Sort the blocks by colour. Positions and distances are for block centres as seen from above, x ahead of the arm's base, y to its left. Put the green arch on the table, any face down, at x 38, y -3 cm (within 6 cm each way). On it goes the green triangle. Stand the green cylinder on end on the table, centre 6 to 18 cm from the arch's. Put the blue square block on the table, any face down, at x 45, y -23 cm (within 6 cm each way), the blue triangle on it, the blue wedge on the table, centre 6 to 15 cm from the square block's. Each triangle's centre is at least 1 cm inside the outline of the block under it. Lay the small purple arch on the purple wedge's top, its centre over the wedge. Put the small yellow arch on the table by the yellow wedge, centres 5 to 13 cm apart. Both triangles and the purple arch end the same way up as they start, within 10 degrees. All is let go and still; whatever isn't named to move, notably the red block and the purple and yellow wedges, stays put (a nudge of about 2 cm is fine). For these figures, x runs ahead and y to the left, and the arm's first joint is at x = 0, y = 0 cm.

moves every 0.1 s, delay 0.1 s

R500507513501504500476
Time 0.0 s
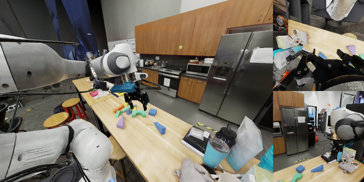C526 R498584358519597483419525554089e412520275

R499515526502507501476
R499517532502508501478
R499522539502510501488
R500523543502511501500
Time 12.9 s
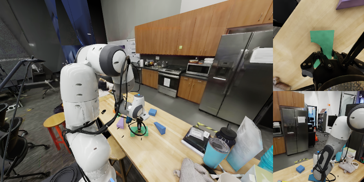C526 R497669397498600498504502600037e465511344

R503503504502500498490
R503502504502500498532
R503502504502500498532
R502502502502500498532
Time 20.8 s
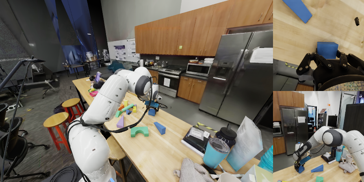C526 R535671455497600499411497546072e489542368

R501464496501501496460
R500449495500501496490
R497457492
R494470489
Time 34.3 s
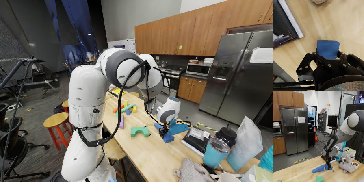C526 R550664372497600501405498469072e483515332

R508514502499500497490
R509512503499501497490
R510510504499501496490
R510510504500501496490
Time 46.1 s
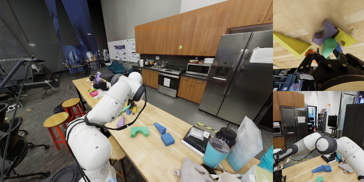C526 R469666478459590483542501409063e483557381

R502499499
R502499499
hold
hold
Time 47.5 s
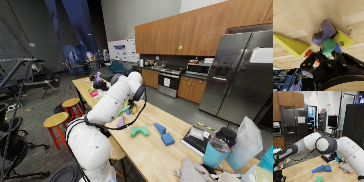C526 R469665478461590483542501409035e483556381

R499480494500500500466
R500463494500500501466
R500450494500500501466
R498457494
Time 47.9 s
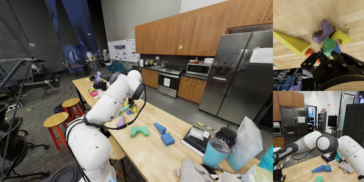C526 R470659479463591484542501409035e482552380

R496470492498501503490
R494485492498501504490
R493495492498501505490
R493498494498500506490
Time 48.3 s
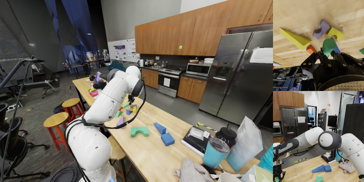C526 R471652478465592484542500409035e481547378

R493497495498501506490
R495496497499500505490
R496497500500500504490
R497499501
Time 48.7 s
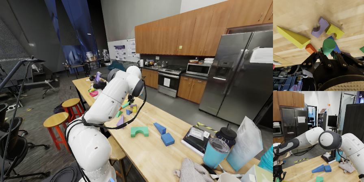C526 R470651476461590483541500409035e482547377

R498501502
R499502502
R500502502
R501501502
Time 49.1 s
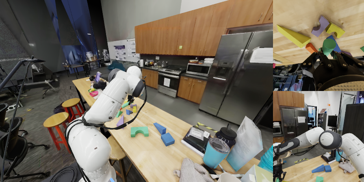C526 R469652476460590482541500409035e482547377

R501500502
R502499503
R502499503
R501500502
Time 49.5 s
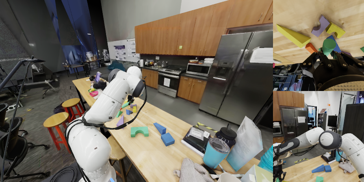C526 R469652476460590483541501409035e482548377

hold
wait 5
R501485500501502492490
R502471499502505484490
R504458495503508477490
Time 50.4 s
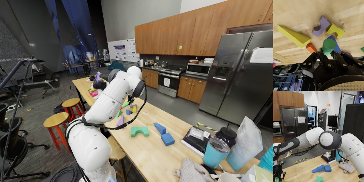C526 R469650477461591484540501409035e481545376

R506450488504509471490
R510450477504509468490
R515454468505510467490
R520463459505511467490
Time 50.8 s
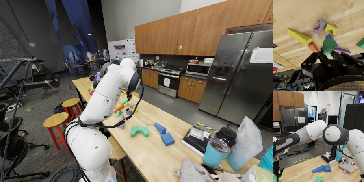C526 R469635477482598489533495406035e473533371

R523470452505511467490
R525479446506511468490
R525484443506511469490
R524491440507511469490
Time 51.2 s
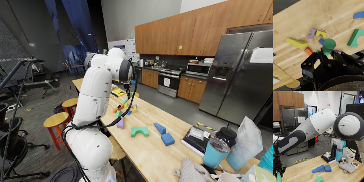C526 R474627466510599492523490403035e463520361

R524496440508510469490
R522500441508510470490
R520503441508509471490
R519506443509509472490
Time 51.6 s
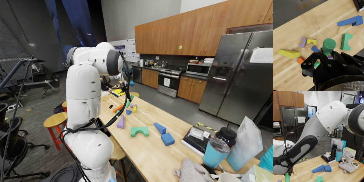C526 R480627451537593492510488401035e455512351

R518509446509509472490
R517514449510508473490
R516518452509508473490
R514525456508508473490
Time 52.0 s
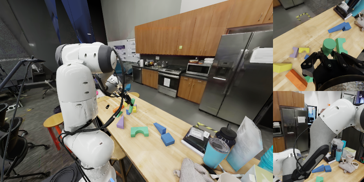C526 R485632438560580493499492400035e451510348

R512528462508508474490
R508523475507506481490
R505526485505503489490
R505524492504501494490
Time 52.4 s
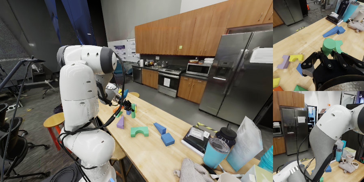C526 R487640429575566491491497400035e451512352

R505523495503500496490
R504521495503500497490
R502515496503500498490
R501513498503500498490
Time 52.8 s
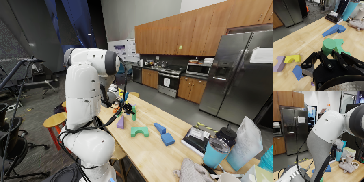C526 R488646427575565490490497401035e453514356

R501511500503499498490
R501511501503499498490
R501511501503499498490
R501512502503499498490
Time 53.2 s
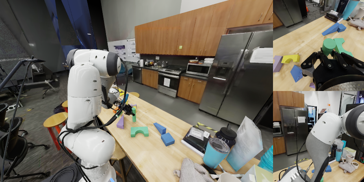C526 R488648427575565490490497401035e454515358

R501512502503499498490
R501509502503499498490
R500506502503499499490
R500503501503499499490
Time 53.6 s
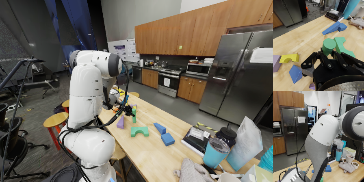C526 R488651427576565490490497401035e454516359

R501502501503499498490
R501502501503499498490
R501502501503499498490
hold
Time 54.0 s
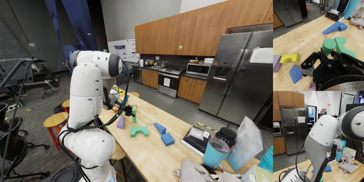C526 R488651428576564491490498400035e454517360

hold
R499501498
R499500498
R500500498
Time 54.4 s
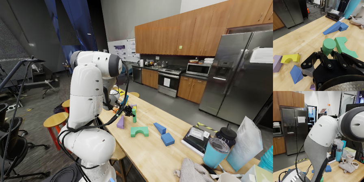C526 R488651428577563493491500400035e454517360

R500500498
R500500498
R500499498500500501540
R499499499500500501540
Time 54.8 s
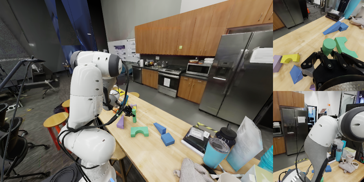C526 R488651428577563493491500400035e454517360

R499499499501500501540
R499499500501500501538
R500498500501500501530
R500498500500500501521
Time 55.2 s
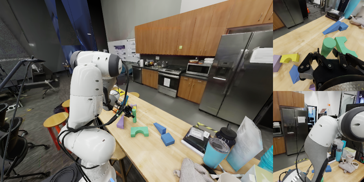C526 R488652427577564493491500400069e454517360

R500498500500500500512
hold
hold
hold
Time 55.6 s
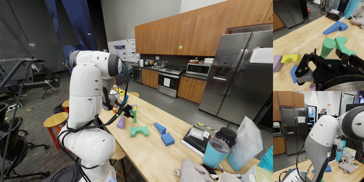C526 R488651427577564493491500400081e453516359

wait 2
R487490500
R474480499
R465474501498496504500
R462470503495491506500
R466474506493485509475
R470482509492482511475
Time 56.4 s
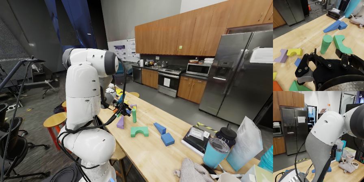C526 R477645429573568497497498400078e450513354

R474490511491480513478
R475496513491480514487
R476500515490480514500
R477502517490480514500
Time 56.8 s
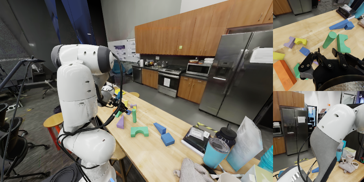C526 R469643434563577505518492402056e448510349

R476504518490479515500
R476505520490479515500
R477506521491479515500
R477506523491479515500
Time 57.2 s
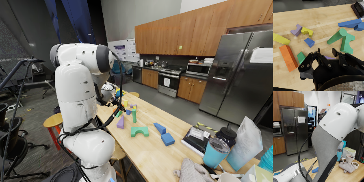C526 R462644439549586510540487409056e448509347

R477507525491479515500
R476509527491479515500
R475512528490479515500
R474514529490479516500
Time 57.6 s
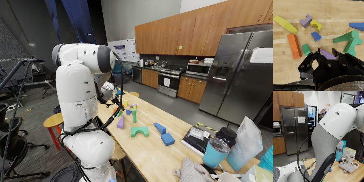C526 R456644444535593512560487421056e450510348

R473516530490479517500
R473517530490479517500
R480515524493485513500
R481515522493486513500
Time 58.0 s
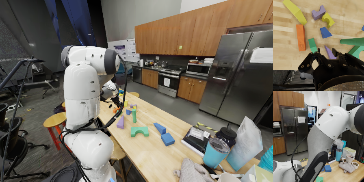C526 R450647450521597509575490435056e454513353

R482514520493486512500
R482513520494487512500
R485511516495490509500
R487512513495492509500
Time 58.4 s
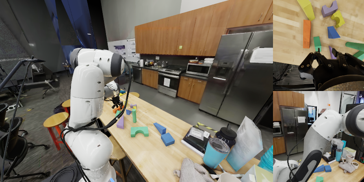C526 R446649455512599507583494445056e458516357

R488512511494492508500
R489511510494492508500
R490511510494492508500
R490511509494492508500
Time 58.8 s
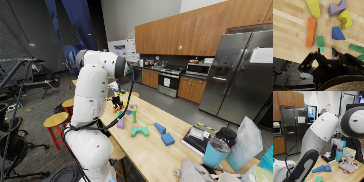C526 R444651457506600506587498451056e461518360

R490511508493493507500
R492509506494495506500
R493507505495497504500
R494505503496498504500
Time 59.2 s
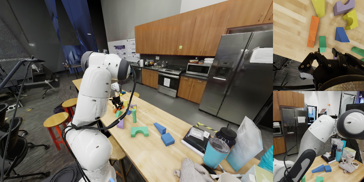C526 R443653458502600504589500455056e464520362

R495503502496498503500
R496503501496499503500
R496503501496499502500
R497503502497499502500
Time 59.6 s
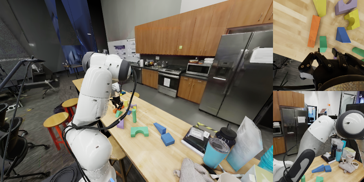C526 R442653458501600502590500456056e465522363

R497503502498499502500
R499502501
hold
hold
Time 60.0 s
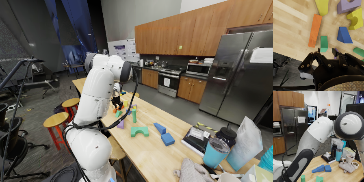C526 R442654459499600500590501457056e466523364

hold
R500498499
R500498499
R500499498
R501499498
R501499498
R501499498
R501510500
R501520501
R501527502500501499500
R500531503
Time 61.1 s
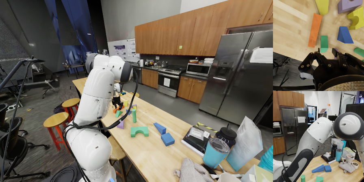C526 R442656458499600499590501457056e466524365

R499530506
R498526509
R498521511503501499500
R498519511503501499500
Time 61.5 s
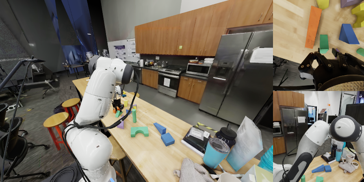C526 R442663457499600497590500457056e467526368

R498517511503501499500
R498517511504501499500
R499514511504501499500
R499512509504501499500
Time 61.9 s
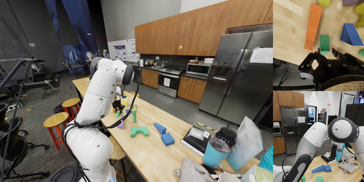C526 R442666457499600497590500457056e468528370

R499510507504501499500
R498508507504501499500
R498508507503501499500
R498508506503501500500
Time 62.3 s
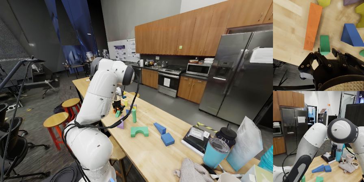C526 R442666457499600497590500457056e468529370

R498508506503501500500
R499508506503501499500
R499507506503501499500
R498507505503501500500
R498505504
R499502503
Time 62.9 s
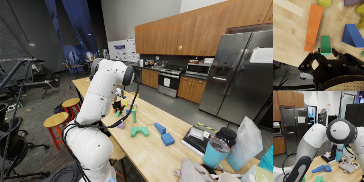C526 R442668458499600500590501457056e468529371

hold
hold
hold
hold
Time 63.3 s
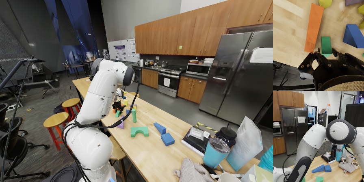C526 R441668459499600500590501456056e468530371

R501499500500500499460
R501499500500500499460
R501499499500500499460
R501499499500500500460
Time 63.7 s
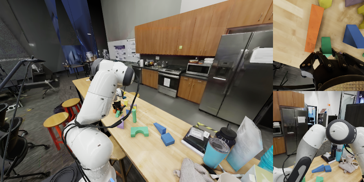C526 R441668459499600500590501456035e468530371

R501489496500500500466
R501479493500500500466
R501462493500500500466
R500448491
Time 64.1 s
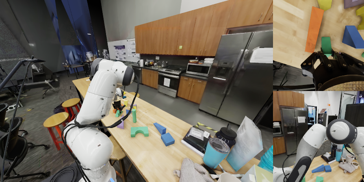C526 R442665460500600502590501456035e467528369

R501457487
R502471484497499500490
R502487482496498500490
R500496483496498501490
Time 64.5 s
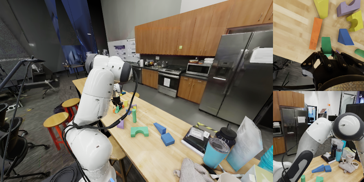C526 R442654461501600504589501455035e465523365

R500499484496498502490
R500499486496498502490
R500497489497499501490
R500497493
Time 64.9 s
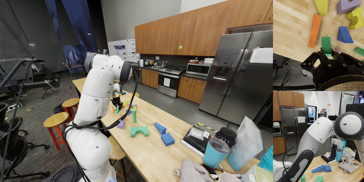C526 R442655458499600501590501456035e465522364

R499497497
R499498499
hold
hold
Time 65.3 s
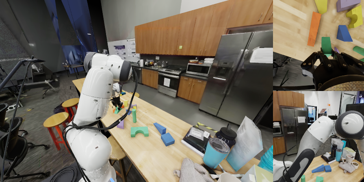C526 R442654457500600500590500456035e465521363

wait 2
R502483500500505500490
R503465498500510500490
R510445492500516500490
R516431486500520498490
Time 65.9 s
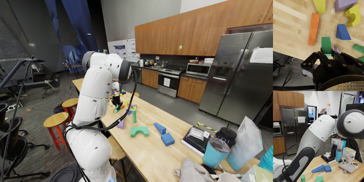C526 R442648457497600500586502449035e463518358

R528432473501522497490
R537439461501523497490
R540457455501521496490
R542472454500518496490
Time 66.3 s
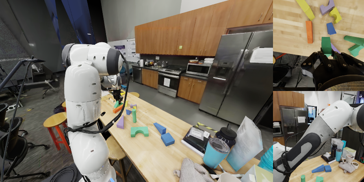C526 R449629449496600500573503431035e454509345

R539481456500516496490
R528489468500511497490
R529491470501510497490
R530492470501511498490
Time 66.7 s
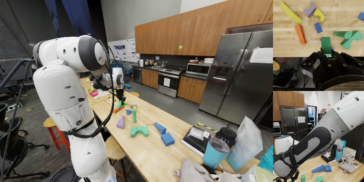C526 R459625438498600499562500422035e443505334

R534493467501513498490
R529493474501510498490
R529493473501510498490
R529493472501511499490
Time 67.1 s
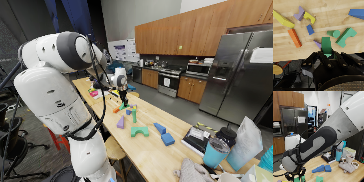C526 R467624429499600499553500415035e437504329

R533492468501513499490
R527493474501510499490
R528493473501511499490
R528494471501511499490
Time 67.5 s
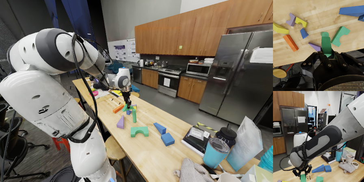C526 R475623421499600500542500409035e432504324

R532495467501513499490
R526496474500510499490
R526502474500510499490
R526508474500511500490
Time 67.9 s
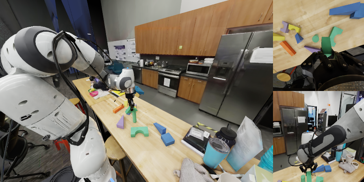C526 R484623412500600500531500405035e429504321

R530513471501513500490
R525511479501511499490
R523519484502512498490
R521527488502513498490
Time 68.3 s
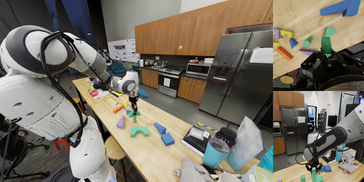C526 R490627403498600498521499402035e430504321

R522535488502515498490
R518530493502512499490
R516535497502510499490
R514540501502509499490
